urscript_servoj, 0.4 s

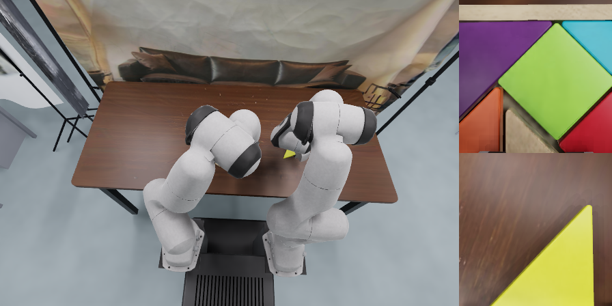R joints -3 26 -5 -143 10 169 97, 455 -293 21, 1 0 -100, -93 -37 -1, 78. L joints -59 28 21 -141 -35 163 -113, 389 -13 22, -2 1 -100, 48 88 0, 32. Camera -190 37 1125, 48 0 -88, 4 -100 2
servoj([-0.0493, 0.4514, -0.0786, -2.4872, 0.1713, 2.9441, 1.6920]) # right
rq_move(0) # right
servoj([-1.0241, 0.4845, 0.3658, -2.4537, -0.6022, 2.8371, -1.9663]) # left
rq_move(149) # left

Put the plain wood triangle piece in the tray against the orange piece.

servoj([-0.0507, 0.4704, -0.0770, -2.4786, 0.1723, 2.9537, 1.6911]) # right
servoj([-1.0284, 0.4656, 0.3584, -2.4836, -0.6109, 2.8483, -1.9618]) # left
rq_move(159) # left
